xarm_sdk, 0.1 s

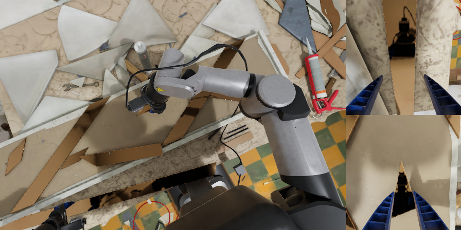R 457 0 122, 0 42 -91, 100 1 1, 37. L 206 551 56, -1 0 -100, -97 25 1, 79. Camera 313 -40 795, 9 -5 -100, -49 -87 0
right.set_servo_cartesian([456.5, -0.1, 122.2, 179.6, -24.6, 90.6])
right.set_gripper_position(304)
left.set_servo_cartesian([205.5, 550.6, 55.6, 179.7, -0.1, -104.6])
left.set_gripper_position(659)

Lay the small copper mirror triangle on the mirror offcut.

right.set_servo_cartesian([420.2, -55.8, 121.2, 179.6, -24.6, 98.7])
right.set_gripper_position(0)
left.set_servo_cartesian([205.6, 550.6, 55.6, 179.6, -0.1, -104.5])
left.set_gripper_position(667)
